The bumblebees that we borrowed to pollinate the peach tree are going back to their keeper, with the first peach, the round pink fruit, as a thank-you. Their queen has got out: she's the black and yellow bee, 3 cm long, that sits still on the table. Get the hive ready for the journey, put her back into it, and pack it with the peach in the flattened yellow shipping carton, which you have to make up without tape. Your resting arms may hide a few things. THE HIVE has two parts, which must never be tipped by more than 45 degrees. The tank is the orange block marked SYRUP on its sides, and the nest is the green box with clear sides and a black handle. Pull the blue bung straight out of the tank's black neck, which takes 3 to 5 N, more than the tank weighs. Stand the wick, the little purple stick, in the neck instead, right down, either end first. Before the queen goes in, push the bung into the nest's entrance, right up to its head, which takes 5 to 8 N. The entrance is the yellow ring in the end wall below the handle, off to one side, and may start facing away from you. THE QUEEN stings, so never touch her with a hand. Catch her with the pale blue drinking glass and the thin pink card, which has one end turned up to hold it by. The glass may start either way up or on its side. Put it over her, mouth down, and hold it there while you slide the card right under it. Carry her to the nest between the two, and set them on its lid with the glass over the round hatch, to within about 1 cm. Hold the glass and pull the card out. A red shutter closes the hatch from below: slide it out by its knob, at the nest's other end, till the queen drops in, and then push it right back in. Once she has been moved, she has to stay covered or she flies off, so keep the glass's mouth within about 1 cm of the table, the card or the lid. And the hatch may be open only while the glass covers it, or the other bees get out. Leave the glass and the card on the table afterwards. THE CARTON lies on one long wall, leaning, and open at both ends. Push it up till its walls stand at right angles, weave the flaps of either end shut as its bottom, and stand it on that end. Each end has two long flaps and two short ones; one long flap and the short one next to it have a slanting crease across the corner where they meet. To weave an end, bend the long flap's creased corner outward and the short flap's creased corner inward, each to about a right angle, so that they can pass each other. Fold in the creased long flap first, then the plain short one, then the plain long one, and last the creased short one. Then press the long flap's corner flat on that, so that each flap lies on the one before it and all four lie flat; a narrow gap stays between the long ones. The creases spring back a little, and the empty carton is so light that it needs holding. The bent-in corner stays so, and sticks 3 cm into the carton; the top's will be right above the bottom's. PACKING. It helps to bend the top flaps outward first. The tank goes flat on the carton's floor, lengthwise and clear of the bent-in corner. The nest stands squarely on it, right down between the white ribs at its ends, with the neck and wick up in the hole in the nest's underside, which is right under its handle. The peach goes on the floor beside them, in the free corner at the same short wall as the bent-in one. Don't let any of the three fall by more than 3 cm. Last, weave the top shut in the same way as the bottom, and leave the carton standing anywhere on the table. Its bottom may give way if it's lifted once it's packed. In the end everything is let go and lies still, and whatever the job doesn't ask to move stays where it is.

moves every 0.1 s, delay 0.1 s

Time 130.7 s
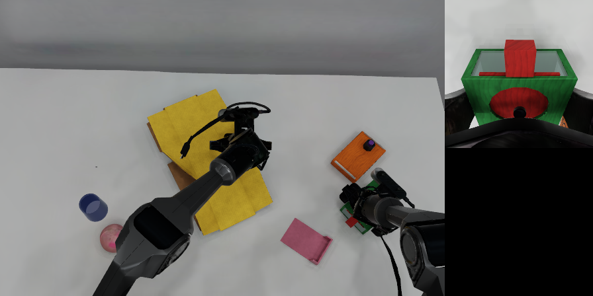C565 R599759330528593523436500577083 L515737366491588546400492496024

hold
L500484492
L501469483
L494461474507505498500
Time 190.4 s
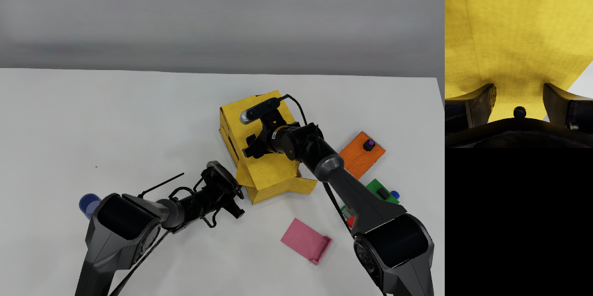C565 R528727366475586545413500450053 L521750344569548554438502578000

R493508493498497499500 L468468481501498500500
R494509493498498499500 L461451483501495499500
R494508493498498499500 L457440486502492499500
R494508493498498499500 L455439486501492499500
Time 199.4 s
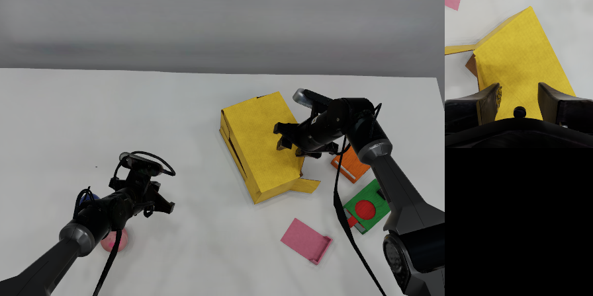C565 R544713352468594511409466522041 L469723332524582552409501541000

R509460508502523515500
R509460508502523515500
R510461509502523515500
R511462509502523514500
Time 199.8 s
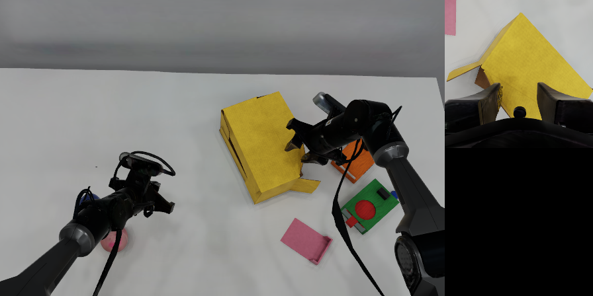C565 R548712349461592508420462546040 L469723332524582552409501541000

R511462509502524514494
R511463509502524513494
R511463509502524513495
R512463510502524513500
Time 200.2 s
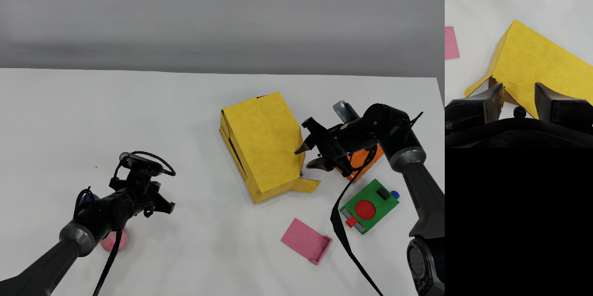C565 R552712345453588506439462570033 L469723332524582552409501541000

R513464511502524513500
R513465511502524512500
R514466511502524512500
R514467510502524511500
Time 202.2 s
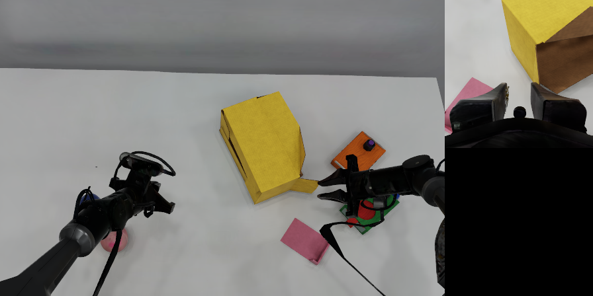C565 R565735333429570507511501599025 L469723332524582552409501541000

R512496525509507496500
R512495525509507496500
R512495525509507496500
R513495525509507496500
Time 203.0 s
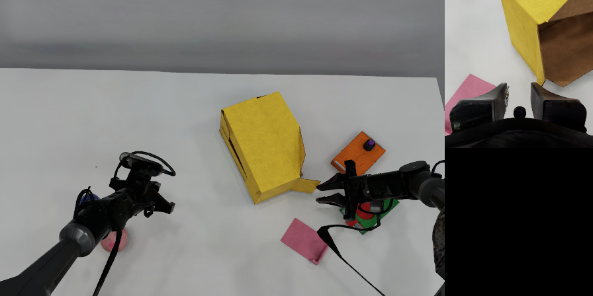C565 R565740333428569507513504599025 L469723332524582551409501541000

R512487525510506495500
R512487525510506495500
R512487525510506495500
R510487523509505496500
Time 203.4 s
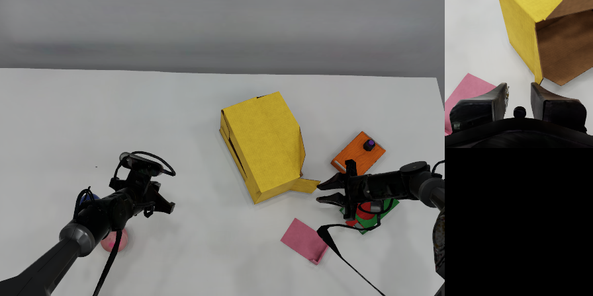C565 R566740334429569509515502599025 L469723332524582551409501541000

R507488518507503497500
R504491510504502498500
R502496504
hold
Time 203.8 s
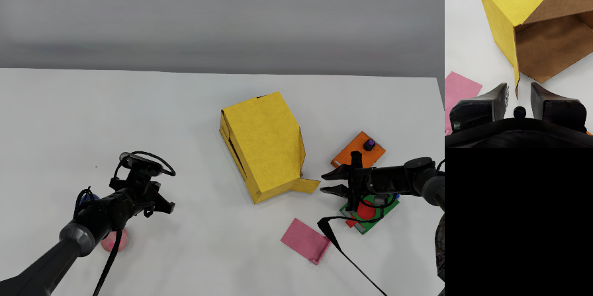C565 R568737339431571516518495598025 L469723332524582551409501541000

hold
hold
R494508499502500501500
R489515499504499502500
R488516497504499502500
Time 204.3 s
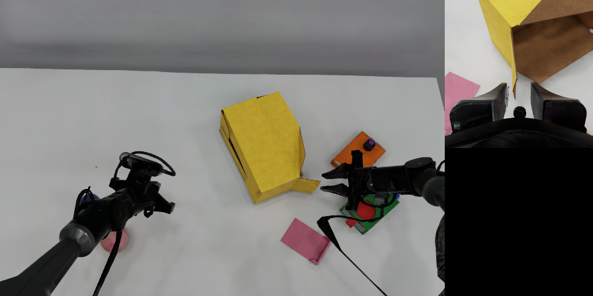C565 R568737340431570519519493598025 L469723332524582551409501541000

R487518497
R486517497
R487516497
R488515496
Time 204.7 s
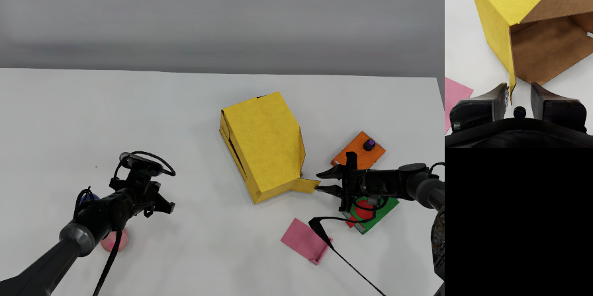C565 R564741341431569522520489597025 L469723332524582551409501541000

R489514496
R491512495
R492512495
R491512496
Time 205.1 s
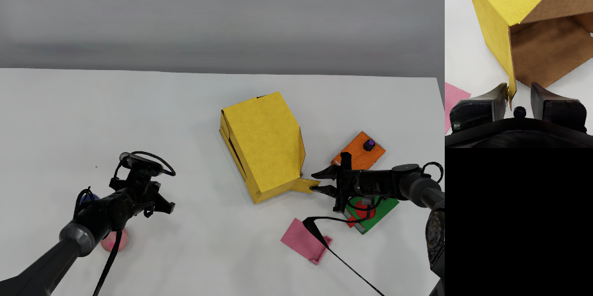C565 R562743342431569522520489597025 L469723332524582551409501541000

R491513496
R492511495
R495508495
R496507495
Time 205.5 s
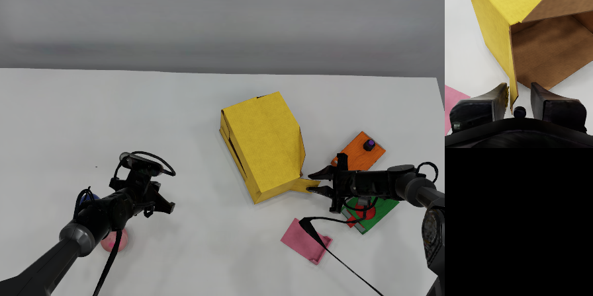C565 R561744342431569521520489597025 L469723332524582551409501541000

R497507495
R497507495499498500475
R497507495498498500475
R497505496499499500488
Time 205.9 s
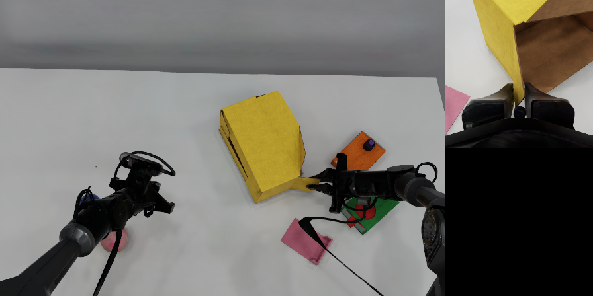C565 R561745342431569521519490598007 L469723332524582551409501541000

R498504496
R498504496
R499504497
R499503497
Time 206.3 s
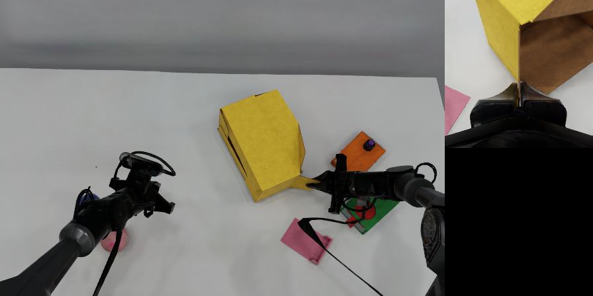C565 R561745342430569521519490598002 L469723332524582551409501541000

R499503497
R499503497
R499503498
R500503498
R500502498
R500502498
R500502498
R500502498
R500502499
R500502499
R500502499
R500502499
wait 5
R500493500501499500498
R501486501502497499498
R503483504508493497498
R505480508514489495498
R508477514520485494498
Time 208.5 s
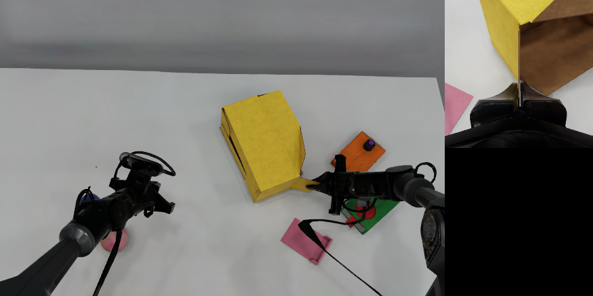C565 R560745340431570519514487598003 L469723332524582551409501541000

R510475519524484493498
R511474523525484493498
R512472525526485493498
R513472526526486493498
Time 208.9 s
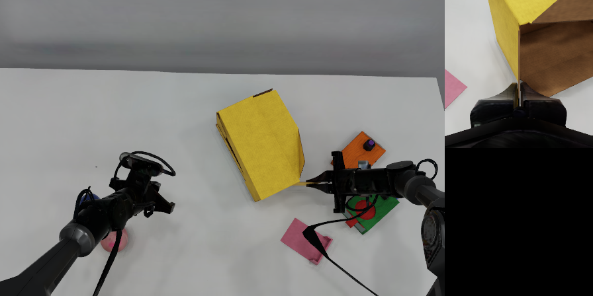C565 R560743342431570518496471596003 L469723332524582551409501541000

R513471527527487493498
R513471527527487493498
R513471528527487493498
R512471529527488493498
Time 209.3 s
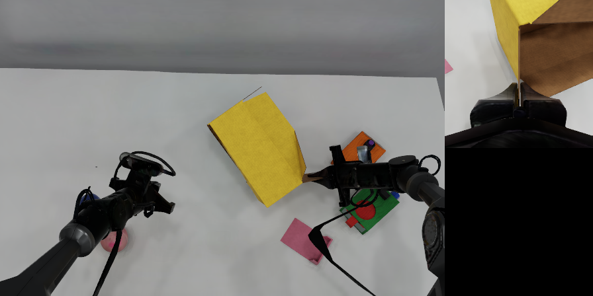C565 R561740346431570521478452585003 L469723332524582551409501541000

R511470530526488493498
R509471529526488493498
R508471529526488493498
R505473527526487494498
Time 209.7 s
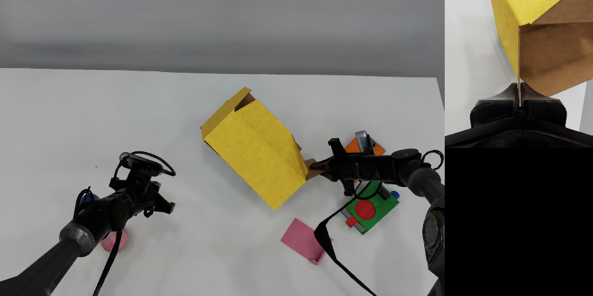C565 R562737351433569526459436565003 L469723332524582551409501541000

R503473526526487494498
R501474526525487494498
R500476525525487495498
R498476524524488495498
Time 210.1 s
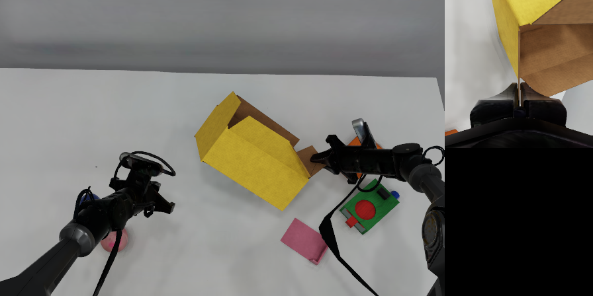C565 R562734355433568529446428544003 L469723332524582551409501541000

R497477523524487495498
R495478521524487495498
R495478521525487495498
R493479519525487495498
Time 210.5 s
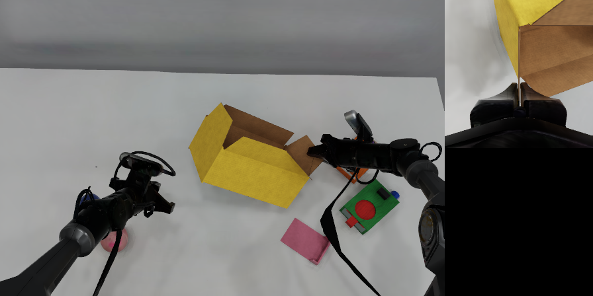C565 R559732360431565532436425514003 L469723332524582551409501541000

R492480518524487495498
R491481516524487495498
R491483515524487495498
R490484514524487495498
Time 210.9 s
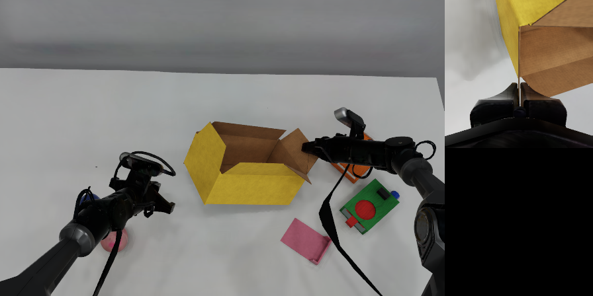C565 R556731361430562534431428490003 L469723332524582551409501541000

R489484513524487495498
R490485512521489495498
R491487511519491496498
R495491511514494498498
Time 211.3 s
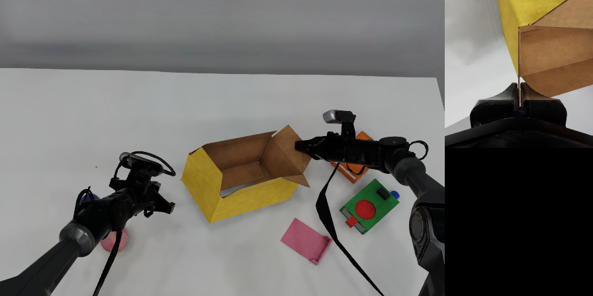C565 R551730363427559535431438462003 L469723332524582551409501541000

R499494510510497499498
R501496510507499499498
R502498509505500500498
R503501508504501500498
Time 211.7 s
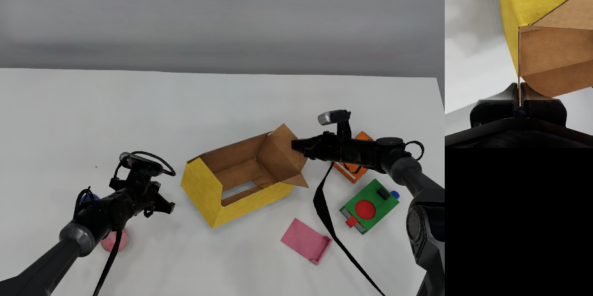C565 R550730363426557536432442455003 L469723332524582551409501541000

R503502507503501500498
R504501506
R504500505
R504500505
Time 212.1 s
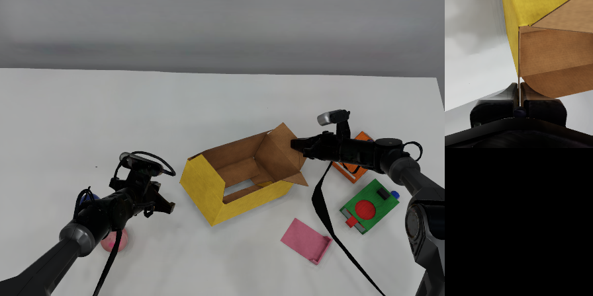C565 R550731364426556538433442454003 L469723332524582551409501541000

R504500505
R504499505
R504499504
R503499503
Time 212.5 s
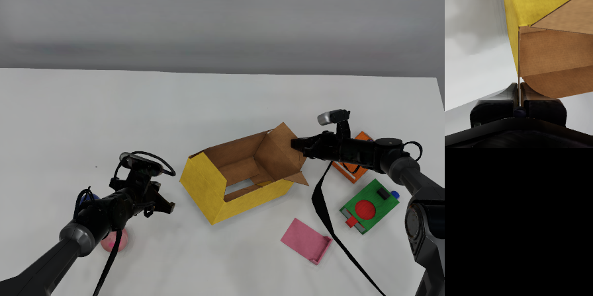C565 R550731365426556538433442454003 L469723332524582551409501541000

R502499503
R502498502
R501498502
R500498501
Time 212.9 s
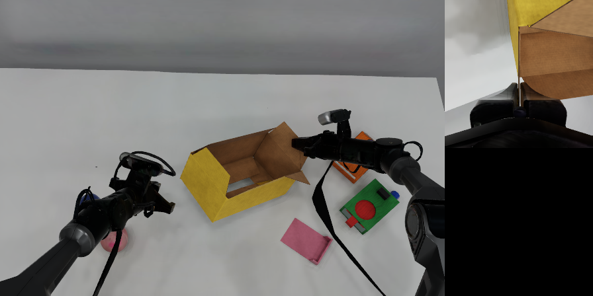C565 R550731365427556538432443454003 L469723332524582551409501541000

R500498500
R500498500
R500498500
R500498500
R500498500
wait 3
R497495500503500497498
R495491501506499495498
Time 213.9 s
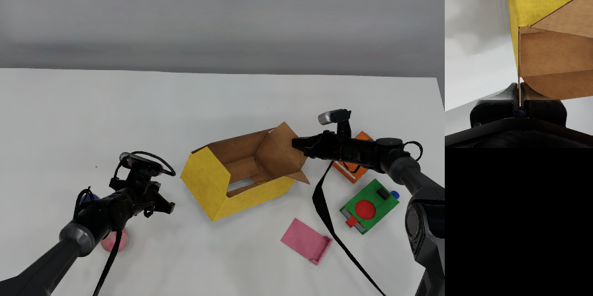C565 R550732365427556538432443454003 L469723332524582551409501541000

R493489501509499492498
R491486501511499490498
R490486502513499488498 L505494500499496498514
R490487504515500487498 L509488499499491497506
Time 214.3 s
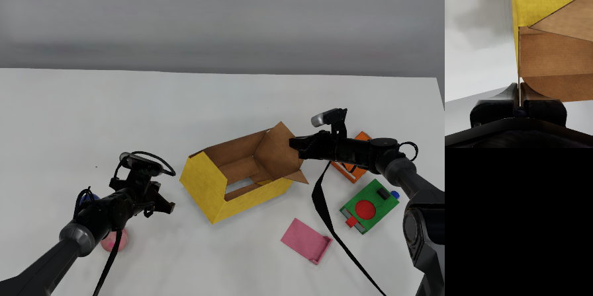C565 R548730365433561542428456447003 L470722332524582551409502540003

R490488505516500487498 L514481499499486495500
R490489505516501487498 L516476500499482495500
R492490505513501490498 L518472500499479494507
R494491504510501493498 L519469500498477494507
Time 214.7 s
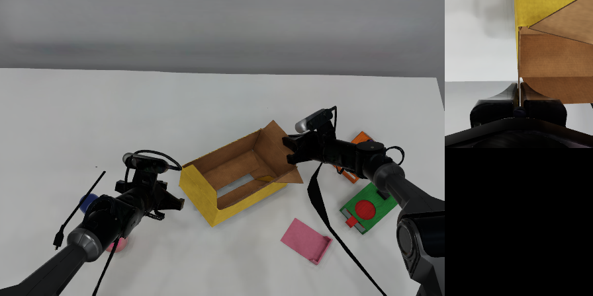C565 R544728365440563550424475440003 L474717331520582553404505527004

R497493503506501496498 L519468500498475493508
R500495503504502498498 L519467499498474493505
R501498502502502500498 L520468498498474493507
R502500502501503501498 L519468498498474493505
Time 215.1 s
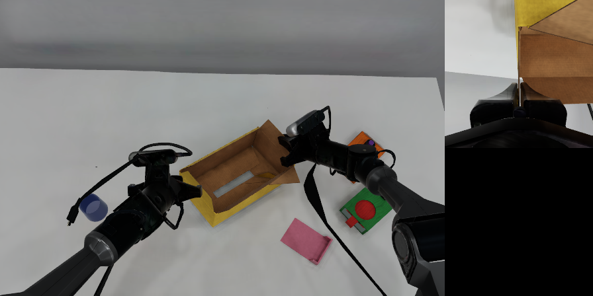C565 R542728366443563553424485437003 L483705331510582557401514498015

R502499502 L519476499497474495506
R502499501 L517483499496474496500
R502499501 L514496500495476499500
R502499501 L511504500494478500500
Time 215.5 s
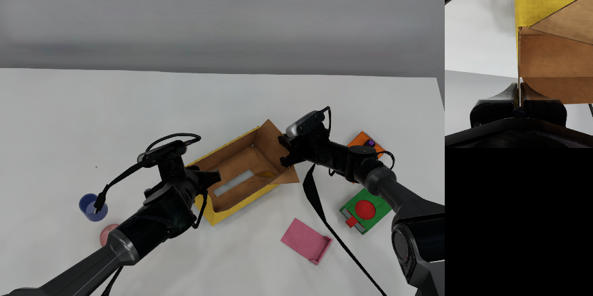C565 R542728366444562554423485437003 L490697330499583556407520470021

R502499501 L507522503492479504500
R502498501 L504533504491481506500
L501533504492485506500
L500530503494489506500
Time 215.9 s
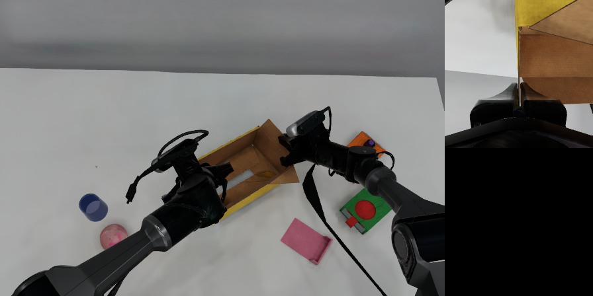C565 R542728366444562554423485438003 L492704331487586549413514452021

L499525503495491505500
L499522503496493505500
L499519502496494504500
L499515502497495504500
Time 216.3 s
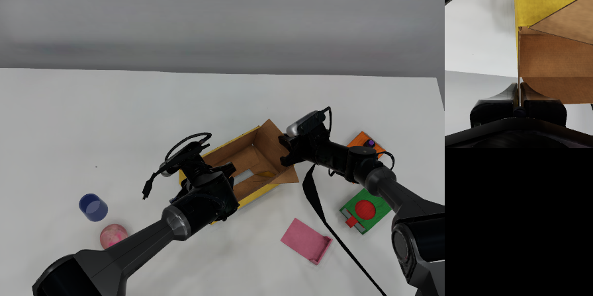C565 R542728366444562555423484438003 L493712332479588542418507444021

L498513502497495504500
L498512502497496503500
L498511501497496503500
L498511501498496503500
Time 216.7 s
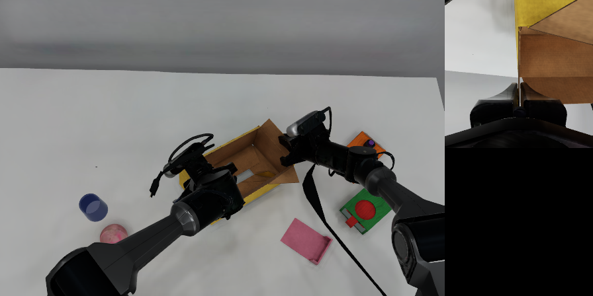C565 R542728366444562555423484438003 L493715332476588540419504441021

L497511501498496503500
L497509501498497502500
L497505501498498502500
L497503501
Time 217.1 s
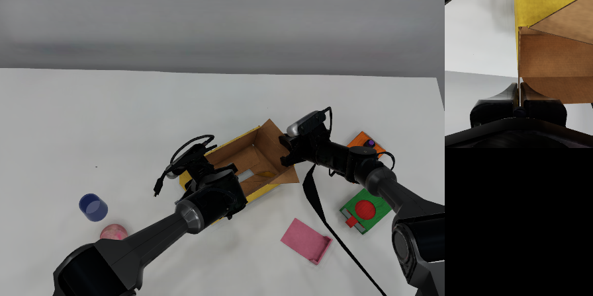C565 R542728366444562555423484439003 L493718332474588538421503439021

L497503501
L497503500
L497504500
L497503500
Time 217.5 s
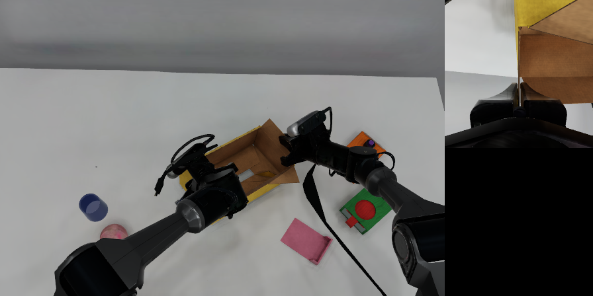C565 R542728366444562555423484439003 L493718333473588538421502439021

L498502500
hold
hold
hold
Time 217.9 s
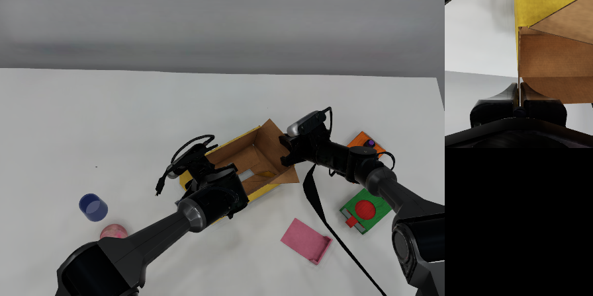C565 R542728366444562555422484439003 L492718333472588537421501438021

L499503502
L497506505
L496508507
L496508509
L499506507
L499506507
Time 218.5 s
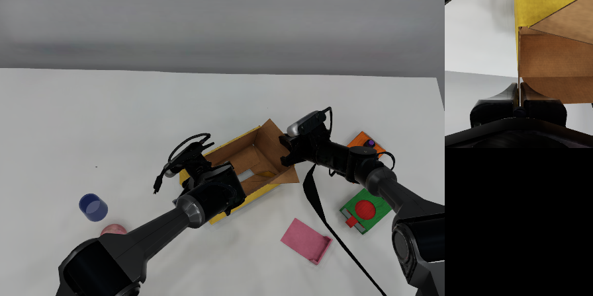C565 R542728366444562555422484439003 L490720334470589536423500437021

L498506507
L498506507
L498507507
L497507507
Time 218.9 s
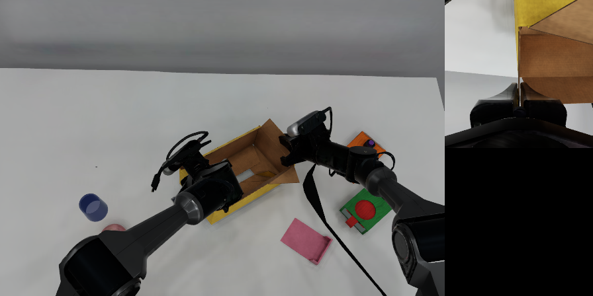C565 R542728366444562555422484439003 L490722336471589535423500436021

L497507507
L498505505
L499503504
L500502503
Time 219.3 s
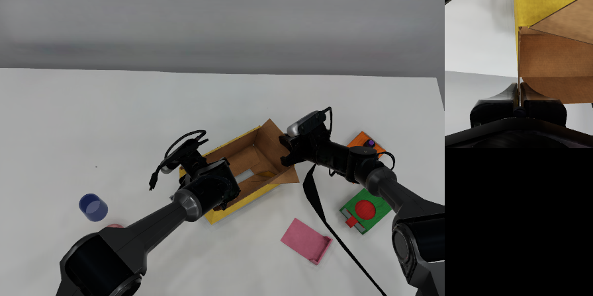C565 R542728366444562555422484439003 L489723337471589535423500436021

L501501502
L501501502502502500479
L500501502502502500479
L500501502501502500492
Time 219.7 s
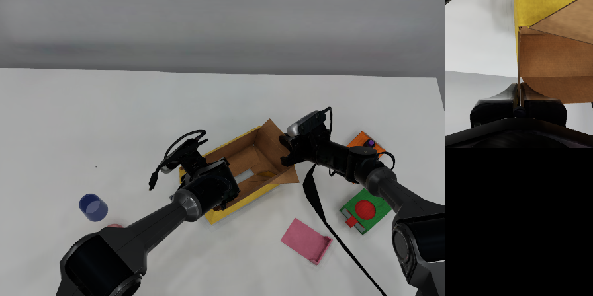C565 R543728366444562555422484439003 L489724337471589536422500437006

hold
L501499501
L501499501
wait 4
R501500501496501505498 L500501501501501499499
R503500502492502511498 L500502501502503499499
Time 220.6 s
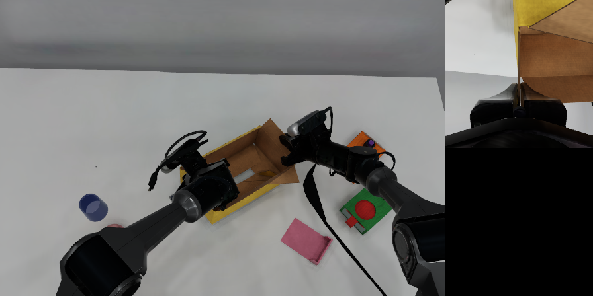C565 R543728366444562555422484439003 L489724337472589536421501438003

R504501504489503516498 L499504500502504498499
R504503504487503518498 L499504499502505498499
R504503504487504518498 L500503498502505497499
R504503504487504518498 L501503498502505497499
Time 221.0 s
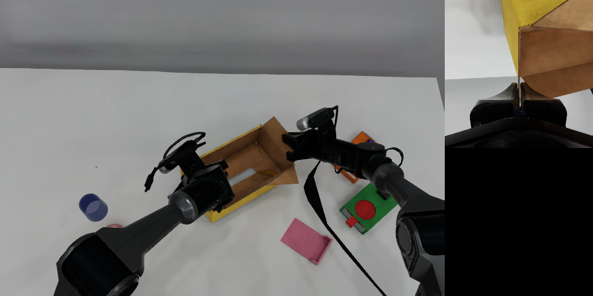C565 R544728367437559551424467444003 L488726338475589539419504441003

R504504503487504519498 L501503498502505497499
R504504503487504520498 L500503498502505497499
R504504503487504521498 L500503498502505497499
R505505504487505521498 L501503498502505498499
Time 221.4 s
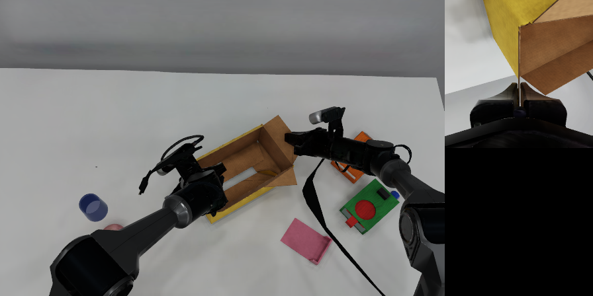C565 R546729368428552545431445453003 L488728338480588542416507446003

R503504503491504516498 L501501499502504498499
R501502503494503510498 L501499499
R499500502499501502498 L502499499500500499499
R498500502502499497498 L502500498500498500499
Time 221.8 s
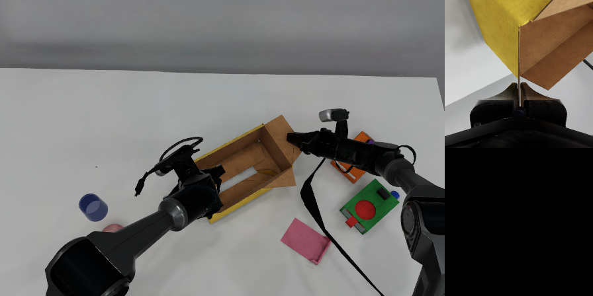C565 R547730368424547544436435458003 L488728338483588544415509448003

R498499502504499494498 L502499498500497500499
R498498502505498491498 L503499499500496500499
R499499502504498492498 L503499499500497500499
R499500501502499495498 L502500499
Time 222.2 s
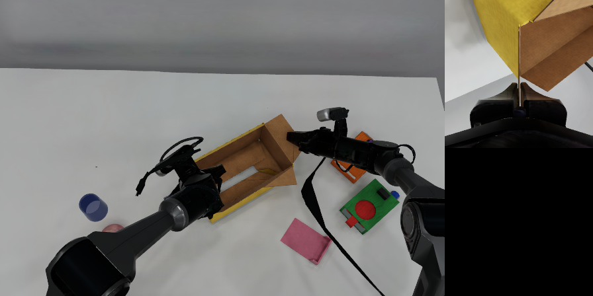C565 R547729369426549545433440456003 L488728338483588545416510447003

hold
R498501499
R498501499
R498501499
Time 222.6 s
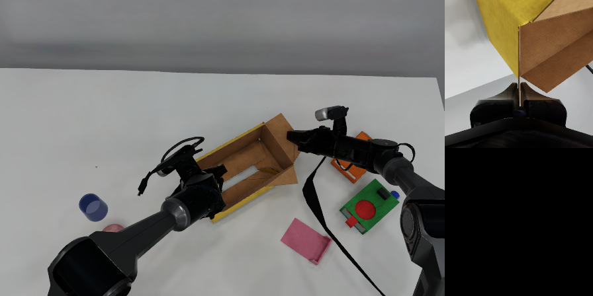C565 R547729369427551546432443454003 L489728338482588545416510446003

hold
hold
hold
hold
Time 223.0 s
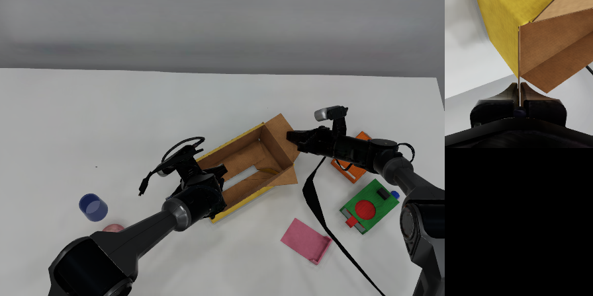C565 R547729369427551546432443454002 L489728338482588544416510446003

R501500497 L499500498
R501500494500501500498 L499500496499501499499
R502500491500502500498 L499500494
R501500489 L499500492499502499499
R501499489500502501498 L499499493
R501499489 L500499494500502498499
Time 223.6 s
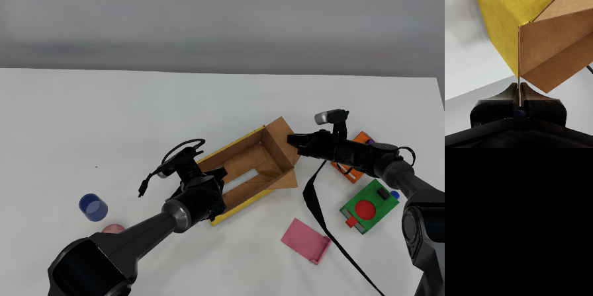C565 R547729366428552546430444455003 L489728336482588544415508447002

R502499492500502501498 L500499496
R501499493 L500500497
R500501496 L500501498
R500502497 L500502499
